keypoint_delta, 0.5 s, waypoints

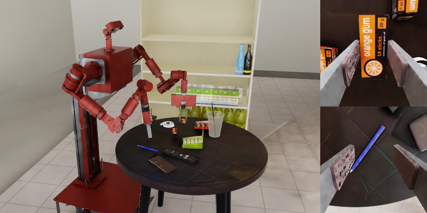R -60 761 1629, 14 99 1, 9 0 -100, 48. L 152 791 1910, -2 99 -14, -99 0 10, 34. Camera 871, 0 34 94, 100 0 0

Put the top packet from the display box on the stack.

R500500500500500495500500504 L442505416534500497468499506
